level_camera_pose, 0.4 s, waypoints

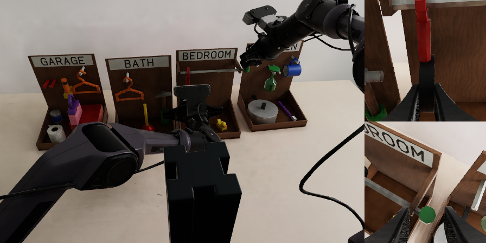R 186 362 675, -37 77 53, 82 0 58, 34. L 19 471 642, -13 16 98, 99 1 13, 12. Camera 579, 0 65 76, 100 0 0
R547590419463577553582500558034 L505618411487516598599501513012

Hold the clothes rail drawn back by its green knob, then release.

R546592419463576553582500557030 L505618411487516598599501513000
